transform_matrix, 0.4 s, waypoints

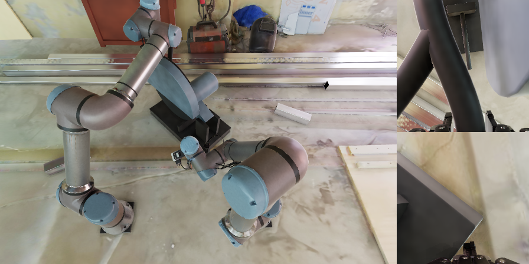R 309 -33 38, 32 -2 -95, -92 22 -32, 0. L 748 153 342, 19 12 -98, -56 83 -1, 40. Camera -191 -41 1084, 52 -2 -85, -3 -100 1
right matrix: -0.211 -0.922 0.324 0.309 -0.976 0.215 -0.024 -0.033 -0.047 -0.321 -0.946 0.038; gripper: 0.000
left matrix: -0.808 -0.558 0.187 0.748 -0.546 0.830 0.116 0.153 -0.220 -0.009 -0.975 0.342; gripper: 0.040

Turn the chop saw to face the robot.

right matrix: -0.219 -0.920 0.325 0.312 -0.974 0.224 -0.020 -0.042 -0.054 -0.321 -0.946 0.039
left matrix: -0.794 -0.582 0.176 0.743 -0.569 0.813 0.122 0.163 -0.214 -0.003 -0.977 0.345
